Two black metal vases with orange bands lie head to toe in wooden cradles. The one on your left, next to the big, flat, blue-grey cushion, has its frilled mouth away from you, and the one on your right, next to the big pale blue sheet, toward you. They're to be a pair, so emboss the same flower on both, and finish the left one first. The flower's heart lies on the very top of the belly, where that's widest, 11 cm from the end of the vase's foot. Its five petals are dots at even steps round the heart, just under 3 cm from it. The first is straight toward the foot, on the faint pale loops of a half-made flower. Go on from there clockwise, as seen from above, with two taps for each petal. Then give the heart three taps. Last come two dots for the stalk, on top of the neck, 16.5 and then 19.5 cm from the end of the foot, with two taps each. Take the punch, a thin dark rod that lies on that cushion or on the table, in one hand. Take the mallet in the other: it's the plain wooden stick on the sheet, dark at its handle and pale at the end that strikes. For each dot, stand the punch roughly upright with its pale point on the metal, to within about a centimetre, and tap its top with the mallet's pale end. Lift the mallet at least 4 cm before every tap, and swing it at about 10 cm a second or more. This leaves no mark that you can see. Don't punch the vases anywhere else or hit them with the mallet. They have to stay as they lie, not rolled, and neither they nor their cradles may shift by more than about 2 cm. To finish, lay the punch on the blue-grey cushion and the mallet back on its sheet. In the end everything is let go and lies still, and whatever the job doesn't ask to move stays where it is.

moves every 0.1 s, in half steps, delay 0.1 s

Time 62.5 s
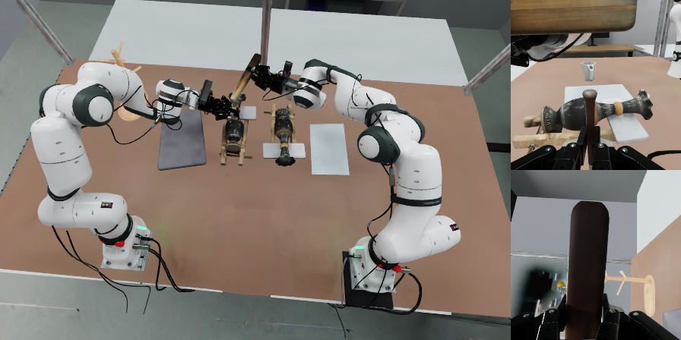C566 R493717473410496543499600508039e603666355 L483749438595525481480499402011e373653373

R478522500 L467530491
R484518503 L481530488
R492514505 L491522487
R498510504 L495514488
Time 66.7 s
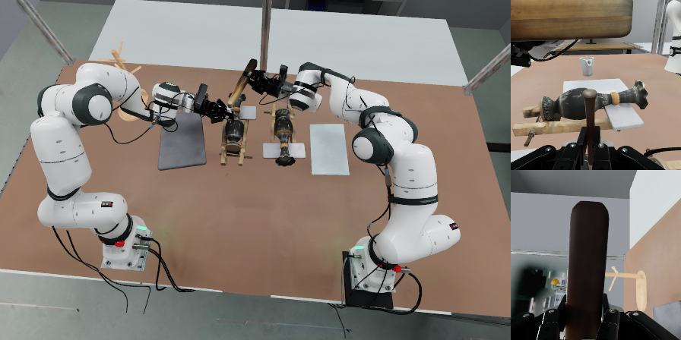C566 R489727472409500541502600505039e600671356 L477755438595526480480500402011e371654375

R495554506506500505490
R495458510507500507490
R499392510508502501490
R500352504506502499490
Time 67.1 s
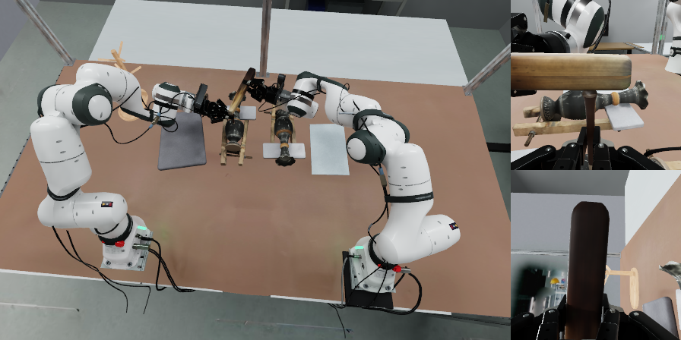C566 R488735472409498540500600505039e599677359 L477755438595526481480500402011e371654375

R502426496
R503520488
R503612484
R505668484
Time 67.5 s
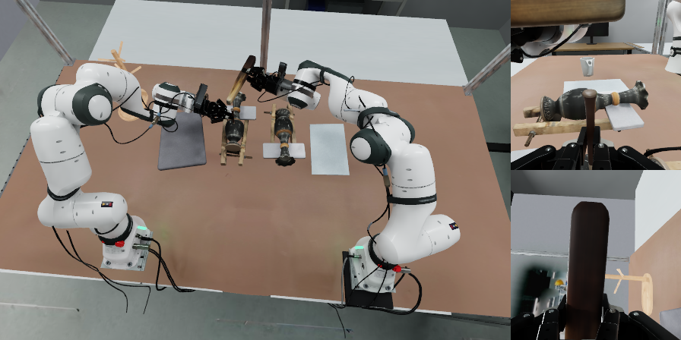C566 R487723474409497541500600507039e599673357 L477755438595526481480500402011e371654375

R503584492
R502478498506500503490
R500388504510500501490
R502346502508502497490
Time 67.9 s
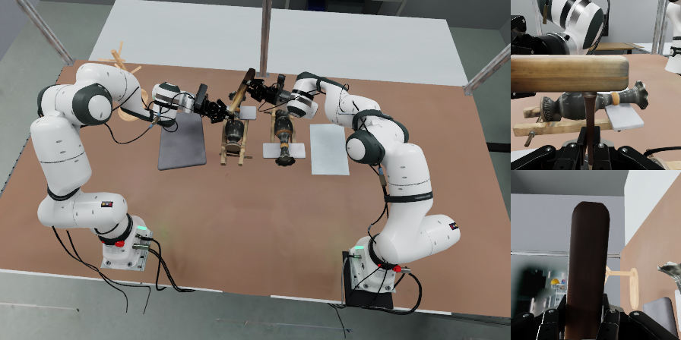C566 R488736473409498541499600504039e599678359 L477755438595525481480500402011e371654375

R503422494
R505518488
R504612482
R504668482
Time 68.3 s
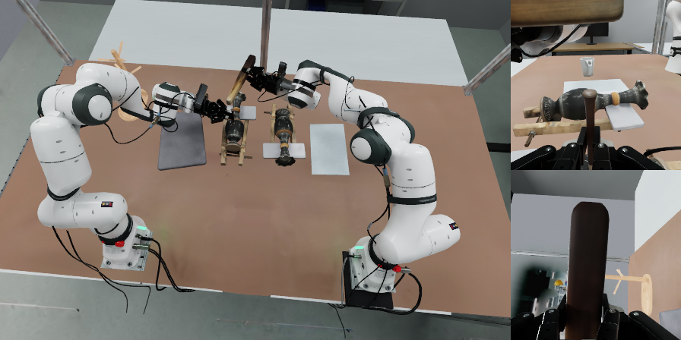C566 R487723474409498542500600507039e599673357 L477755438595525481480500402011e371654375

R503584490
R502480498505500506490
R502392504508500501490 L500484500
R502348502508502499490 L500468500
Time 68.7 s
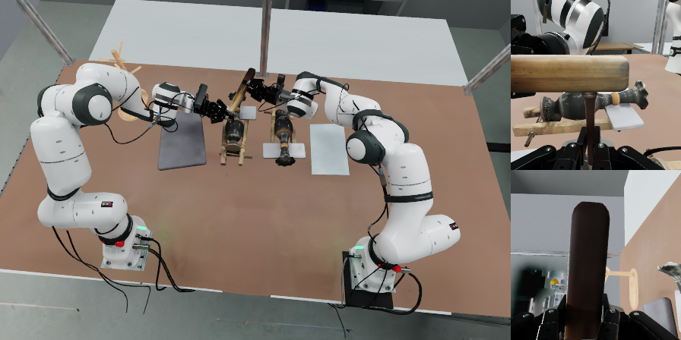C566 R487736472409498541500600504039e599677359 L477755438595525481480500402011e371654374

R504376502 L500452504
R506424499 L499440508
R510476521 L499454540
R510510545 L502474570
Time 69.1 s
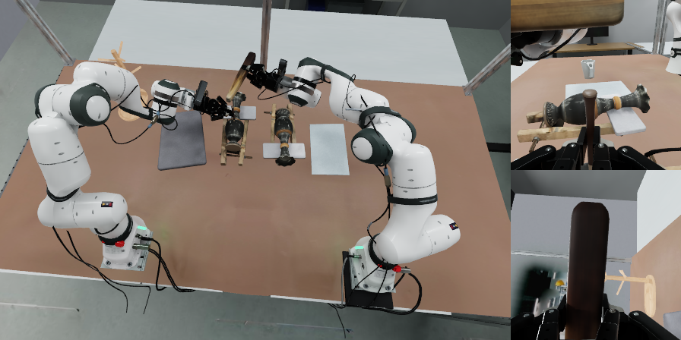C566 R487717475409497542500600508039e599671356 L478749439595526481480502402011e371652373

R512534563 L503524582
R507546578 L505574582
R499550562 L507590560496504500490
R492548543 L511586539494506501490
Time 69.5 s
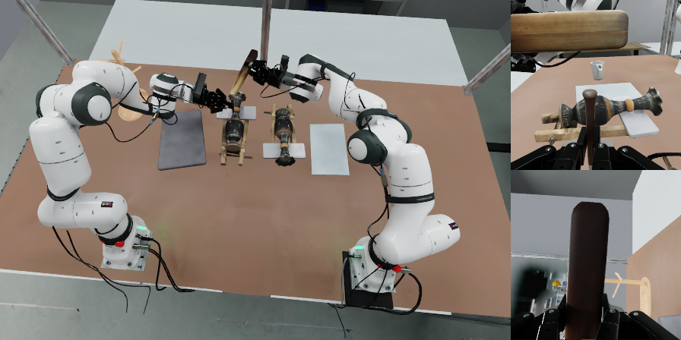C566 R490719481409499541502600506039e599675358 L477747447595526484483502401011e371653374

R490532525 L512562523496506500490
R491514515 L510536517500508502490
R495500510 L505520514502508504490
R499494506 L503514510502508504490
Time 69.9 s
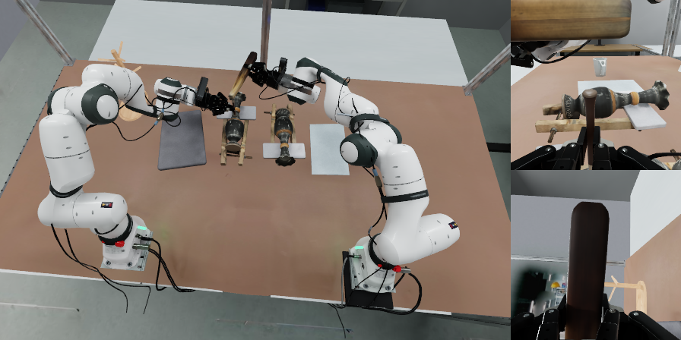C566 R489726485409498541501600506039e597685360 L478756450596524484484499401011e371661379

R501496506 L501516508502508504490
R500500504 L501518506500508504490
R500504504 L503516506498506502490
R500504502 L503512506
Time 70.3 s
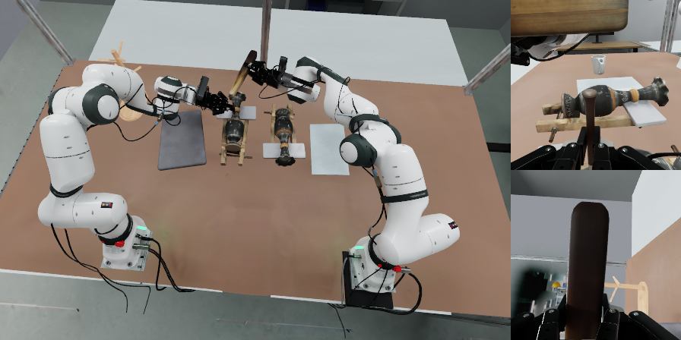C566 R489724486409498541501600507039e596685360 L478756451595526483482501402011e372662380

R498504502 L504508504
hold
hold
L498496498
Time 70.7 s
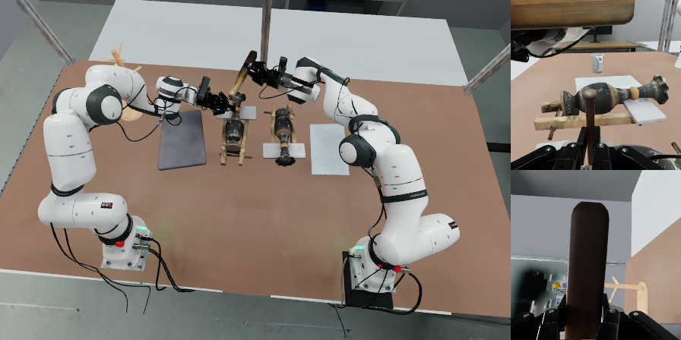C566 R489725486409498541501600507039e596686360 L479758452595526481480500402011e372664381

L498494498
L498494496
L498496496
L498496496
L498496496
L498496496
L498496496
L498496496
L498496496
L498496496
L498498496
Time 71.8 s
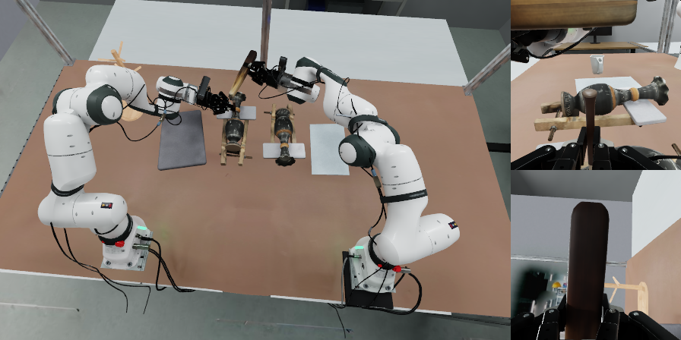C566 R489725486409497541500600507039e596687360 L479758452595525481480499402011e372665381

L498500496
L497502494
L497506494
L498510496
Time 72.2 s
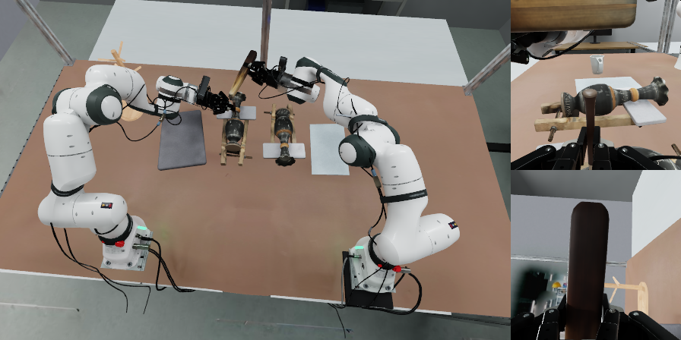C566 R489725486409497541500600507039e596687360 L479758452595526481480499402011e372664381

L498512500
L498514502
L498516504
L498520504
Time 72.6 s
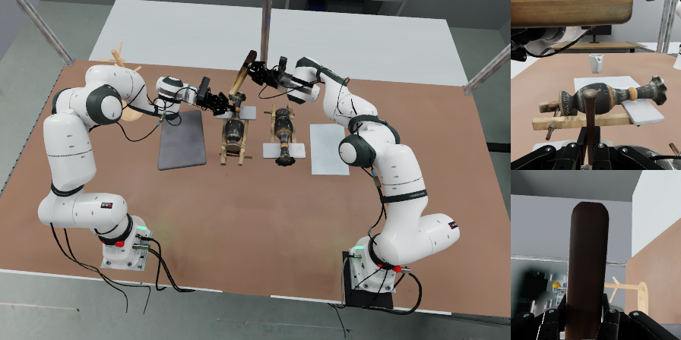C566 R489725486409497541500600507039e596687360 L479758451595526480480499402011e372664381

L498522504
L498526504
L498530504
L498534504
L498538504
L498542504
L498546504
L498550504
L500500500
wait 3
R500542498
R498584496
R498620498
R498640502
R499552508
